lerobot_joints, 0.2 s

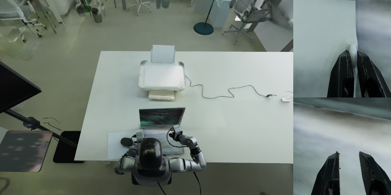R joints -11 -54 -5 -27 89 69 -16, 249 -154 77, 48 41 -78, 37 -90 -24, 25. L joints -5 27 -29 -42 -79 38 80, 216 69 34, 63 -7 -77, 14 -97 20, 9. Camera -92 21 1204, 51 2 -86, 3 -100 -1
{"right_j1.pos": -11.0, "right_j2.pos": -54.3, "right_j3.pos": -4.6, "right_j4.pos": -27.1, "right_j5.pos": 88.7, "right_j6.pos": 68.9, "right_j7.pos": -16.3, "right_grip.pos": 31, "left_j1.pos": -4.7, "left_j2.pos": 27.3, "left_j3.pos": -29.1, "left_j4.pos": -41.9, "left_j5.pos": -79.3, "left_j6.pos": 37.9, "left_j7.pos": 79.9, "left_grip.pos": 11}

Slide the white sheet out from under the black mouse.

{"right_j1.pos": -8.7, "right_j2.pos": -56.3, "right_j3.pos": -6.8, "right_j4.pos": -24.5, "right_j5.pos": 85.2, "right_j6.pos": 68.0, "right_j7.pos": -11.2, "right_grip.pos": 30, "left_j1.pos": -4.7, "left_j2.pos": 27.3, "left_j3.pos": -29.1, "left_j4.pos": -41.9, "left_j5.pos": -79.3, "left_j6.pos": 37.9, "left_j7.pos": 79.9, "left_grip.pos": 0}
